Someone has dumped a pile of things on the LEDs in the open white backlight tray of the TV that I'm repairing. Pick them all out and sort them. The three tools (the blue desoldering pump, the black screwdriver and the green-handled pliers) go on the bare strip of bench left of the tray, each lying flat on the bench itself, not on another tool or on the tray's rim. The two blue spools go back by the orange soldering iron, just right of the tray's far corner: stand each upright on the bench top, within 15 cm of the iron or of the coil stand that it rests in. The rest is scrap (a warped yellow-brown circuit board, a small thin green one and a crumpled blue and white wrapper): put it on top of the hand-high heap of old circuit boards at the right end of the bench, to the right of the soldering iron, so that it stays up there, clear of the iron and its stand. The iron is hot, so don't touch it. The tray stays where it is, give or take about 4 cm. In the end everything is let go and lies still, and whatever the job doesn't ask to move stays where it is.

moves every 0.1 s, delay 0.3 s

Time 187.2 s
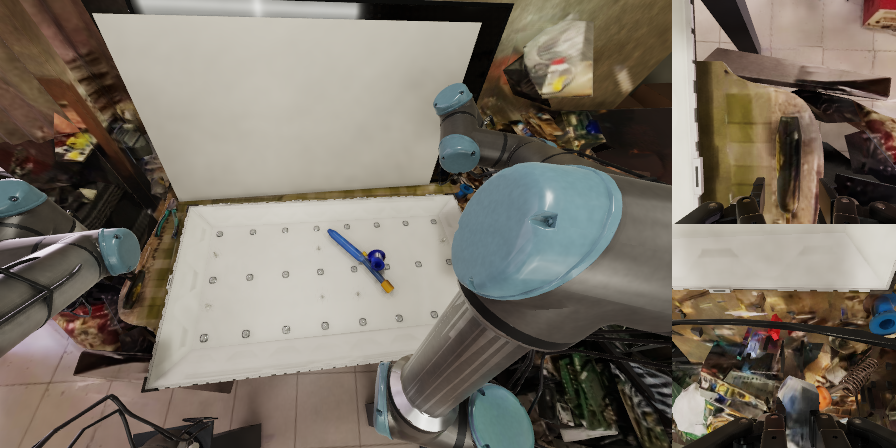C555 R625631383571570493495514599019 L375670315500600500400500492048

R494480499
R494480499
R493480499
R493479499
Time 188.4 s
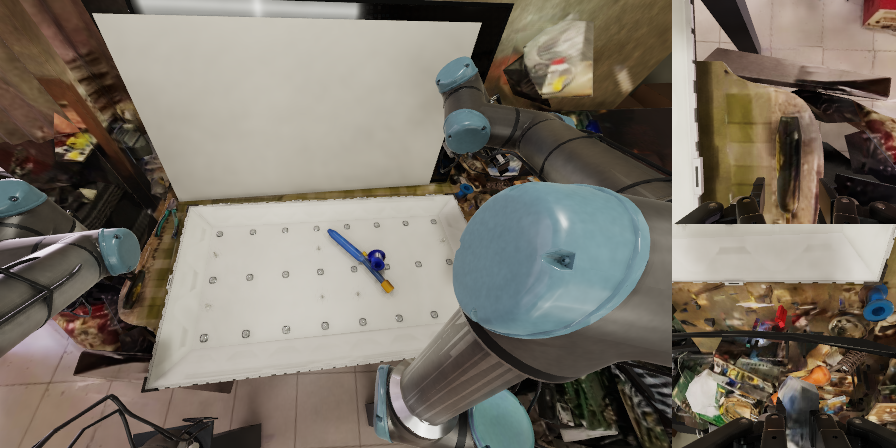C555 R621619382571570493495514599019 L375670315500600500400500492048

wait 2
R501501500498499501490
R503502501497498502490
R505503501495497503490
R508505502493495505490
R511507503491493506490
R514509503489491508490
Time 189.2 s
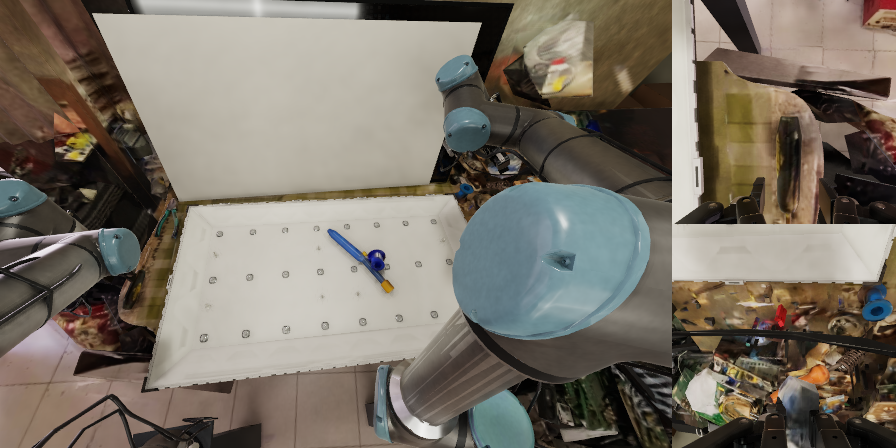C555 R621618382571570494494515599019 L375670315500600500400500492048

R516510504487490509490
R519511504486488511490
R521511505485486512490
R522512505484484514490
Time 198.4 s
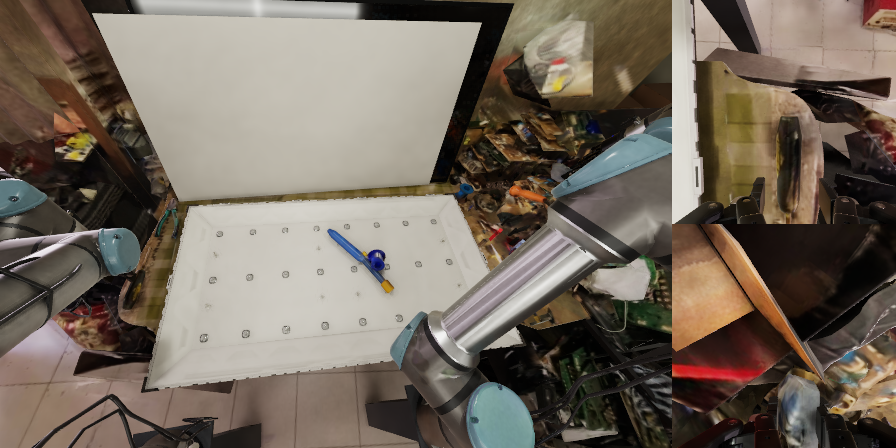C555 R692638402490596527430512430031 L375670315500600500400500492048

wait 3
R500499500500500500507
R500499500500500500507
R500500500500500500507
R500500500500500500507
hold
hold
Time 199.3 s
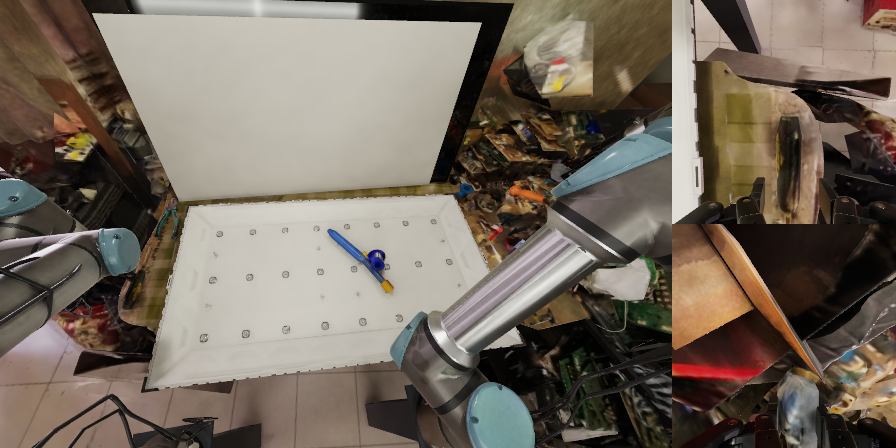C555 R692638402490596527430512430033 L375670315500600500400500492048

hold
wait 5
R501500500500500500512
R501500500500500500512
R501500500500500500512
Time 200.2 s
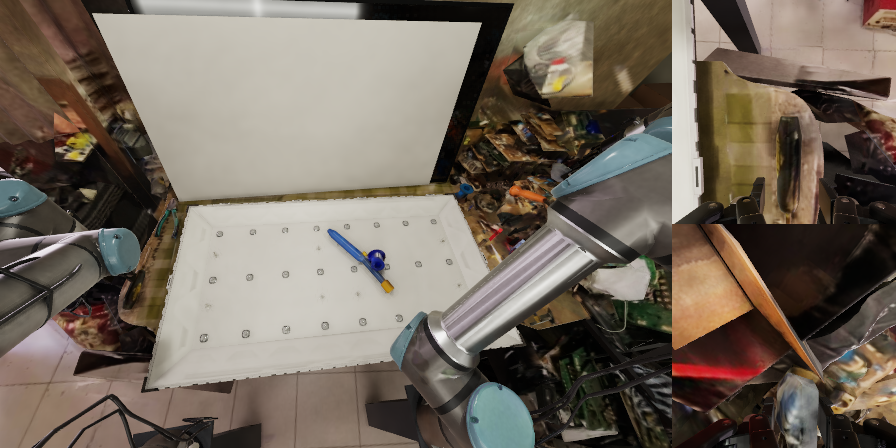C555 R692638402490596527430512430038 L375670315500600500400500492048

R500500500500500500512
R500500500500500500505
hold
hold
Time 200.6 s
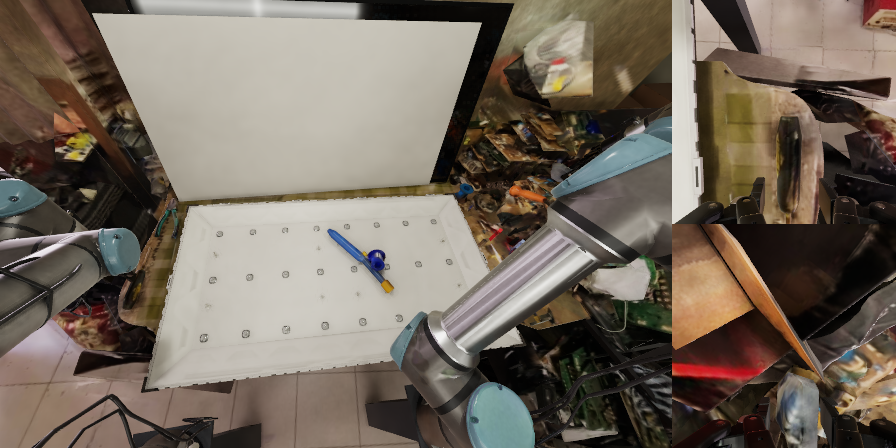C555 R692638402490596527430512430048 L375670315500600500400500492048

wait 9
R501495498
R501489497
R502483495
R503482496
R503479495
R503478494
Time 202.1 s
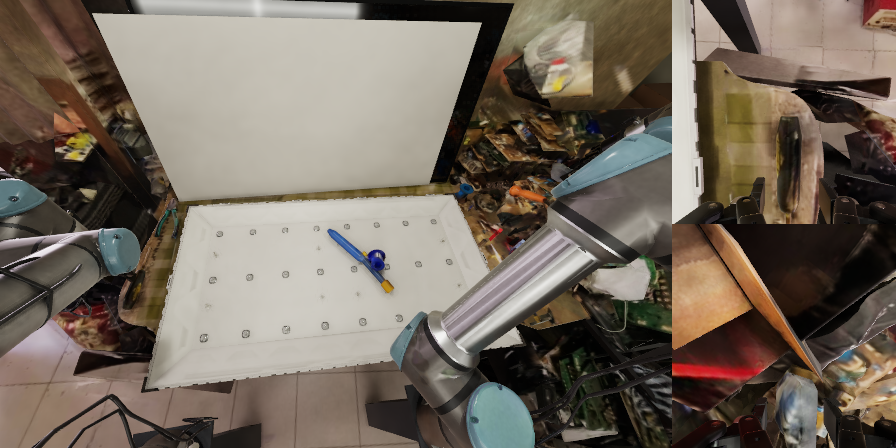C555 R692638402489596526430512430050 L375670315500600500400500492048

R503476493
R503478494
R503477492
R503477491
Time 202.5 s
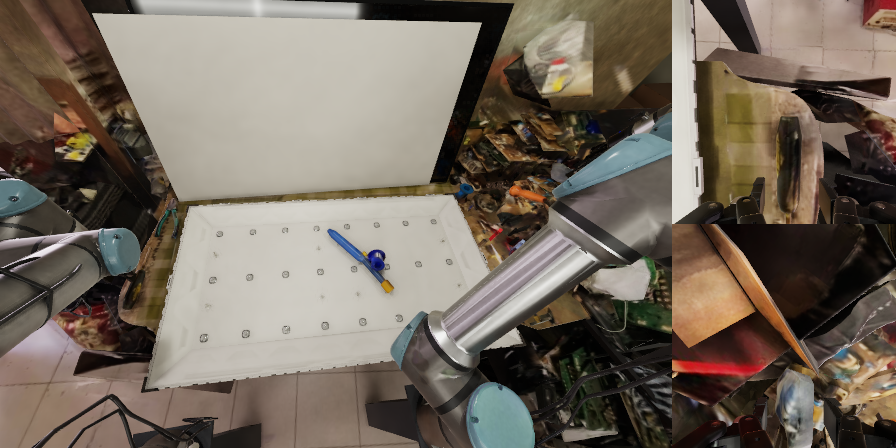C555 R693633401490596526430511430050 L375670315500600500400500492048

R503477489
R503477488
R503476487
R503478488
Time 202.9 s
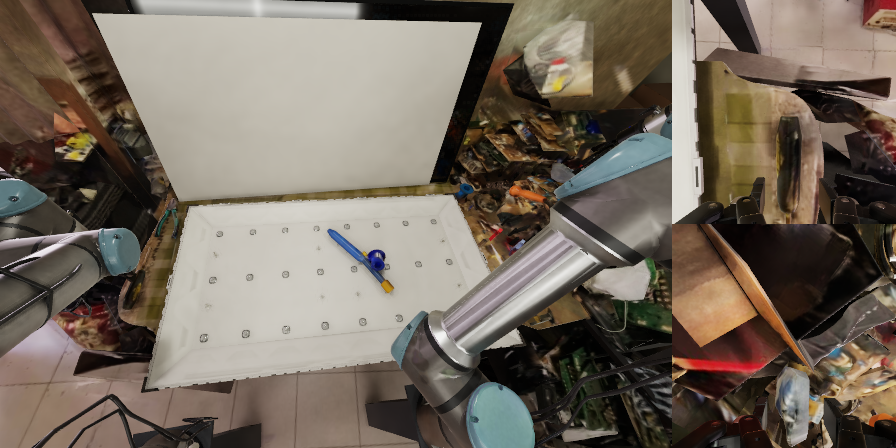C555 R693629399490596526430511430050 L375670315500600500400500492048

R503478488500500499507
R502478488500500499507
R502477487500500499507
R502481489500500500507
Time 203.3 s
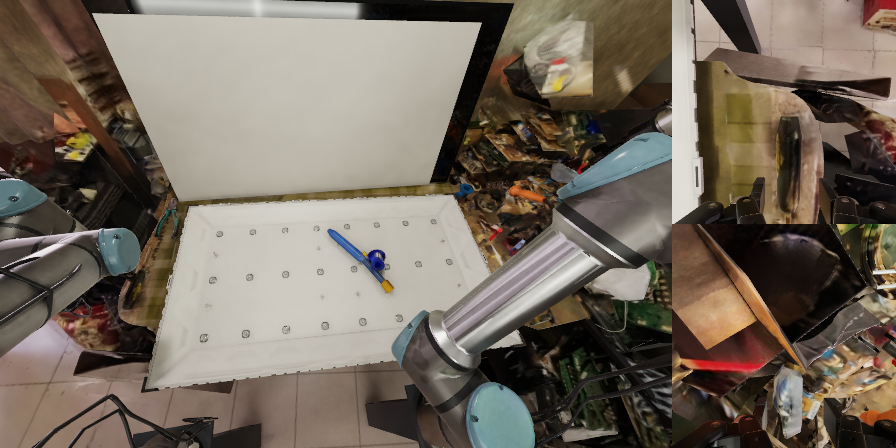C555 R694624396490596526430511430050 L375670315500600500400500492048

R502485492
R502490495
R501493497
R501495499
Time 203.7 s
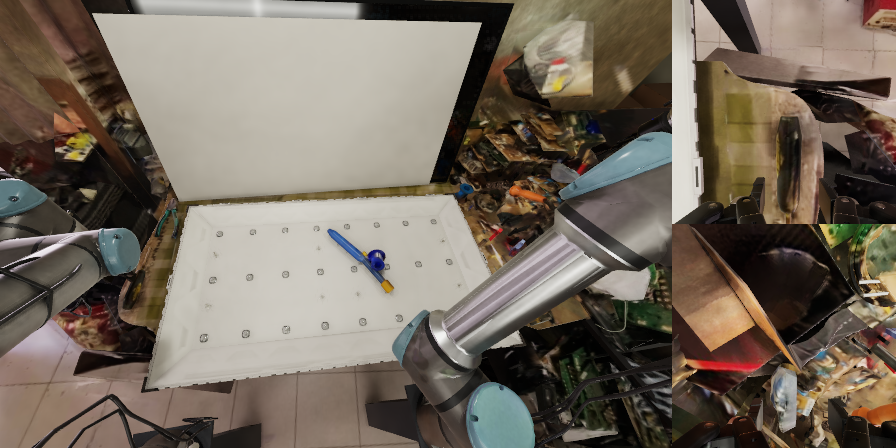C555 R694619393490596526430511430057 L375670315500600500400500492048

R501496499
R501497500
hold
hold
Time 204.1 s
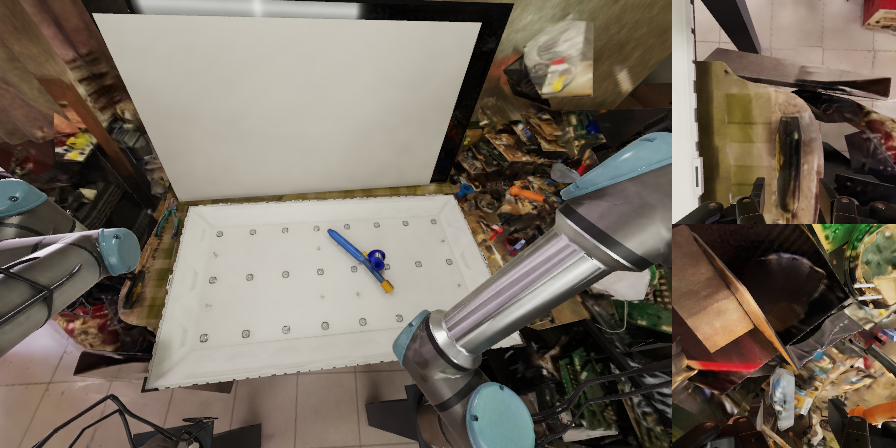C555 R694618392489596526430511430057 L375670315500600500400500492048

hold
hold
hold
R495502502500498499500
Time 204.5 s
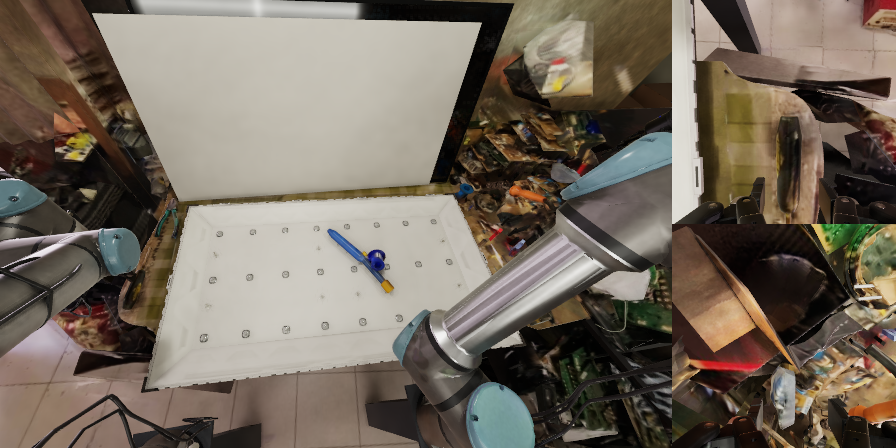C555 R694617392490596526430512430057 L375670315500600500400500492048

R481504506500493498500
R459509513500486496500
R431515519499476494500
R403521523499467492500
R376527523499457489500
R397523517499465491500
R379528512499458490500
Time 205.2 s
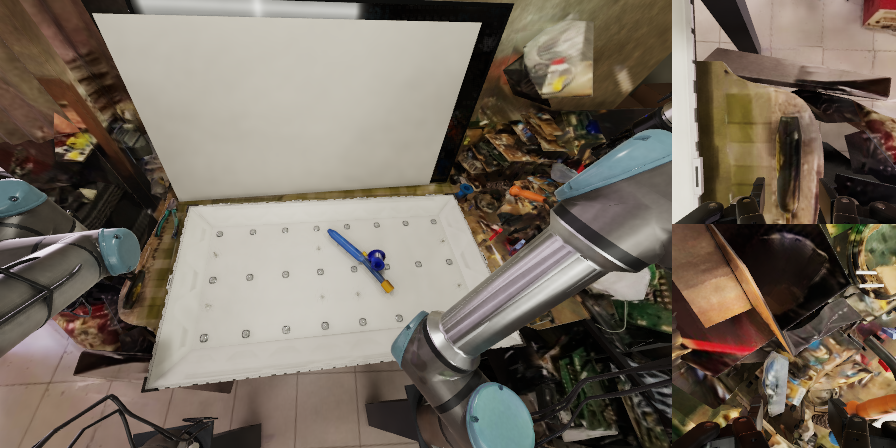C555 R686618395490596525438514423057 L375670315500600500400500492048

R361533503500452489500
R386528500500461491500
R366534490500453489500
R400527489500465492500
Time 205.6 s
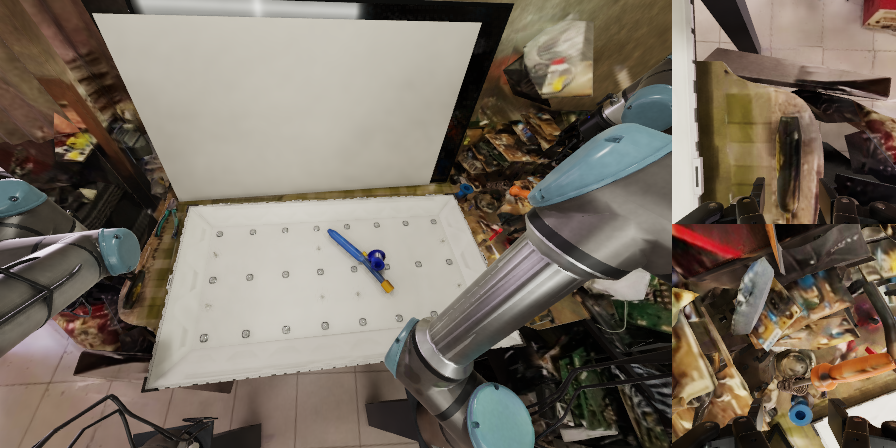C555 R659624400490597522467517407057 L375670315500600500400500492048

R379534477500456490500
R360541461500448488500
R384535465500457490500
R371542449500450489500
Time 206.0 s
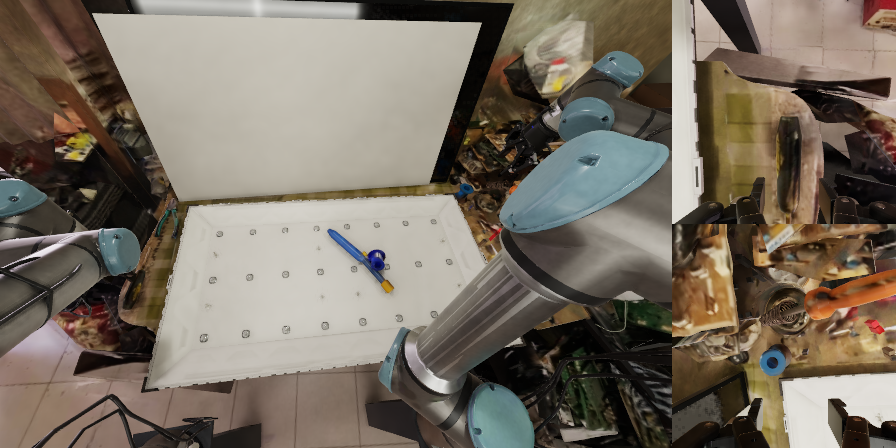C555 R630631398491598519503519402057 L375670315500600500400500492048

R406532458500463492500
R394538442500455490500
R387544426500449489500
R408537437500458491500
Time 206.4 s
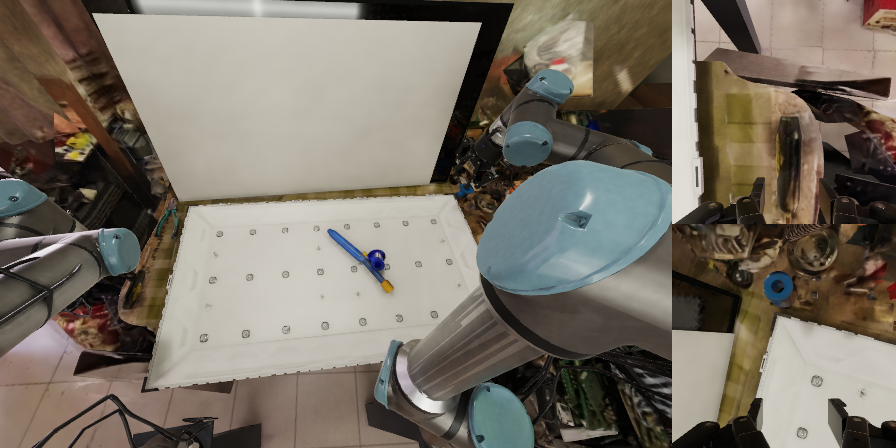C555 R600640390493598516542517411057 L375670315500600500400500492048

R405542423501454490500
R409545414501452490500
R430536430501462492500
R433538422501460491500
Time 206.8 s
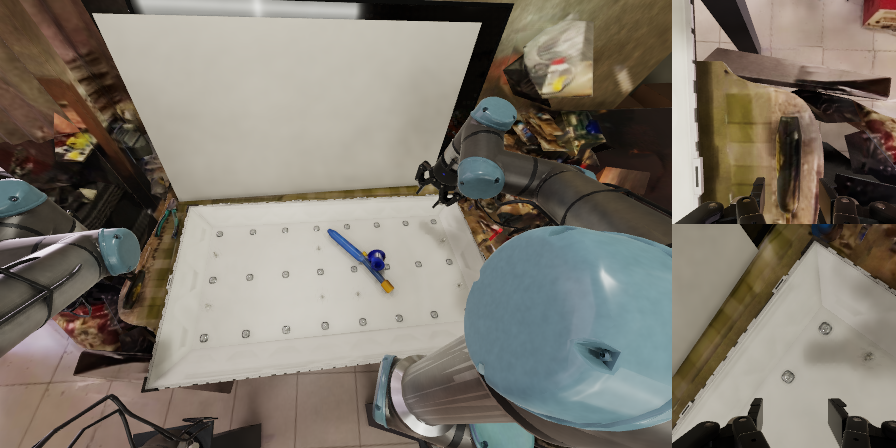C555 R575648375496599514573513433057 L375670315500600500400500492048

R441537421501461491500
R447537421501462491500
R456533428500467492500
R468526444500474494500
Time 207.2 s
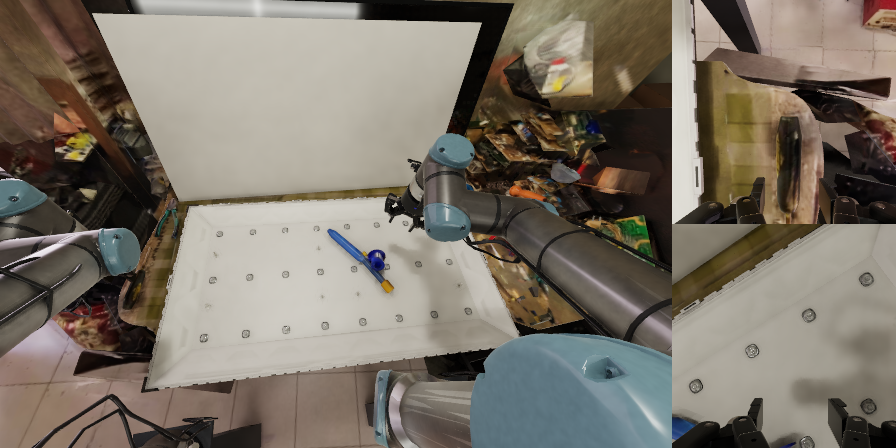C555 R556658357498599515592507462057 L375670315500600500400500492048

R480518462500483496500
R489511477500490498500
R494506487500495499500
R497504493
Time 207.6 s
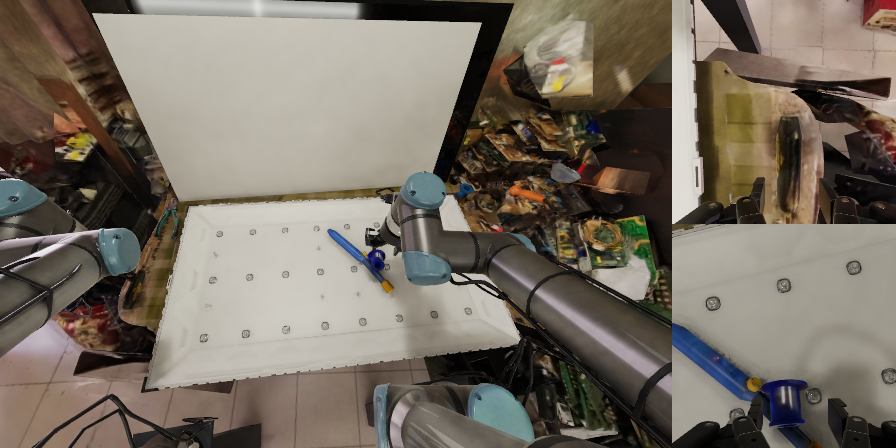C555 R545665340500599515599501489057 L375670315500600500400500492048

R498502496
R499502497
R500501498
hold
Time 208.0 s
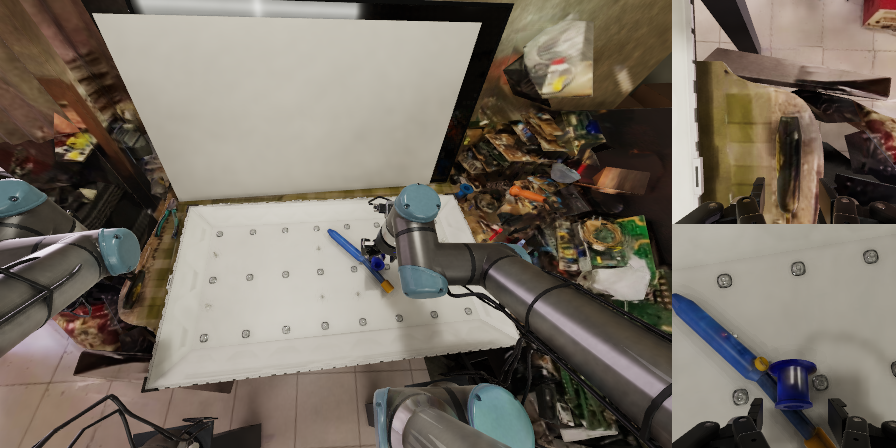C555 R543667336501599516600500496057 L375670315500600500400500492048

hold
hold
hold
R500506500
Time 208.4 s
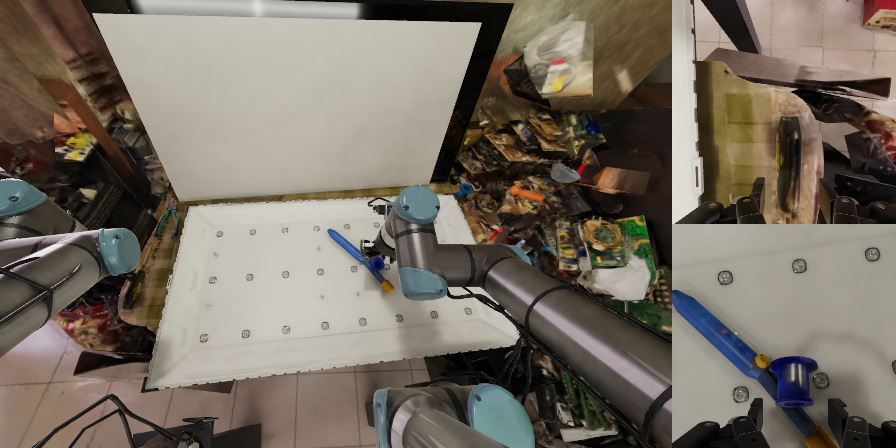C555 R543667336501599515600500496057 L375670315500600500400500492048

R500512500
R500513501
R500518500
R501520500
R501518500
R501518500
R501519500
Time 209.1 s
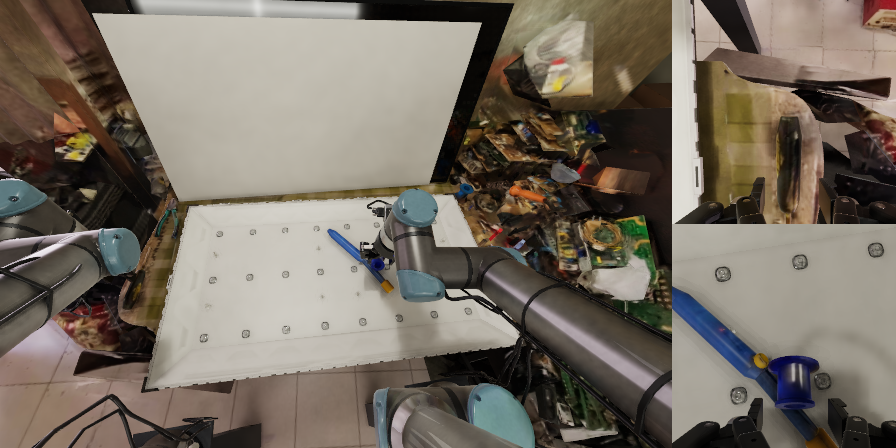C555 R543670336501599515600500496057 L375670315500600500400500492048

R500519500
R500519501
R500514501
R500509501
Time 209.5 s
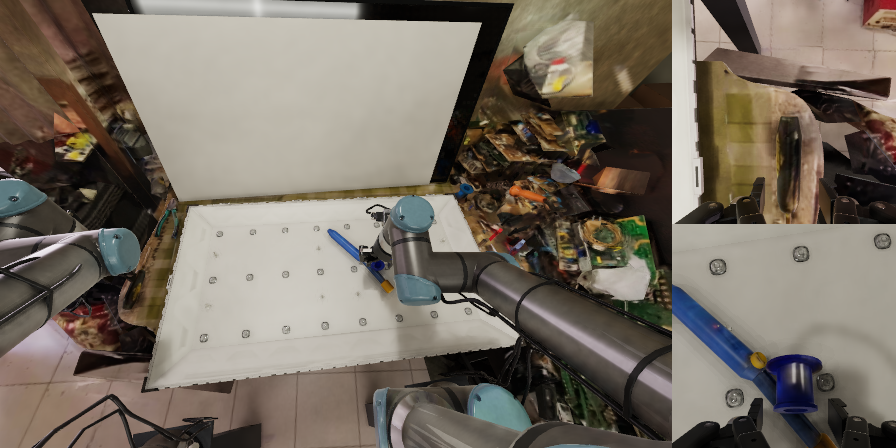C555 R543675335501599515600500496057 L375670315500600500400500492048

R500505500500500500460
R500503500500500500460
R500502500500500500460
hold
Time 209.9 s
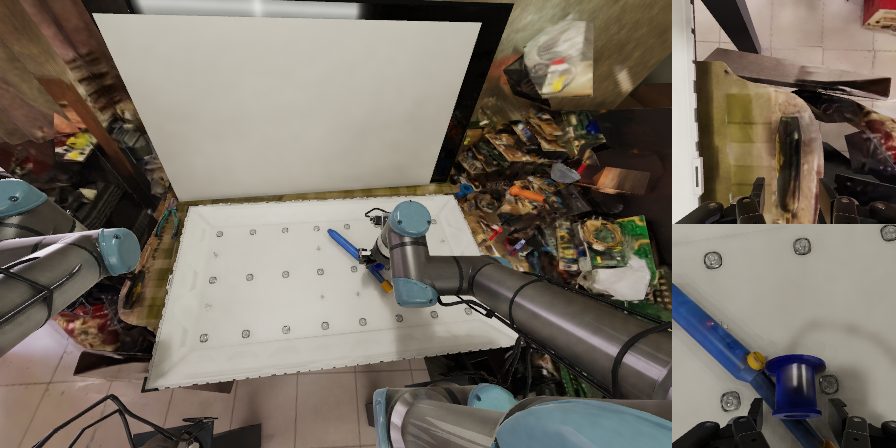C555 R543678336501599515600500496057 L375670315500600500400500492048

R500501500500500500460
R500500500500500500460
R500500500499500500460
R500500500499500500460
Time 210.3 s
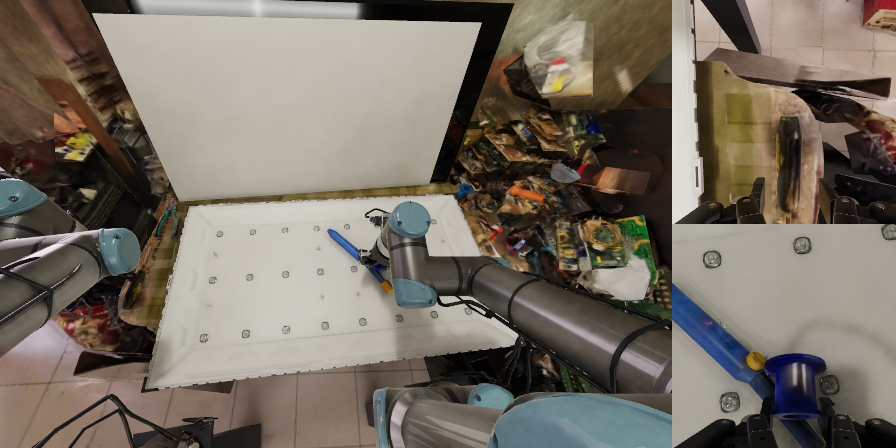C555 R543679336501599515600500496040 L375670315500600500400500492048

hold
hold
hold
hold
